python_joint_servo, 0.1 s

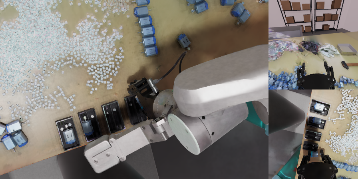R joints 86 33 -115 -128 50 67 19, 211 -92 47, -3 2 -100, 97 25 -2, 35. L joints -11 16 -1 -116 -18 52 0, 570 232 254, 96 -13 -26, -14 -99 -1, 70. Camera 346 94 694, -16 -26 -95, -27 -91 30
right.servo_j([1.492, 0.581, -1.999, -2.226, 0.873, 1.178, 0.323])
right.gripper.move(0.035)
left.servo_j([-0.198, 0.272, -0.019, -2.020, -0.307, 0.901, -0.008])
left.gripper.move(0.070)

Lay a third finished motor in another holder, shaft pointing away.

right.servo_j([1.517, 0.447, -2.018, -2.189, 1.541, 1.188, -0.295])
right.gripper.move(0.030)
